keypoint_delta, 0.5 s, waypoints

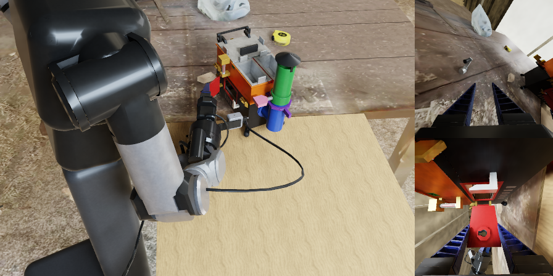R 3 805 951, 13 0 99, 0 100 0, 62. L -225 830 1148, 67 37 65, 73 -50 -47, 40. Camera 895, 0 73 69, 100 0 0

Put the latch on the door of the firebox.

R500500500500511500500490500 L413535561524507436556457475
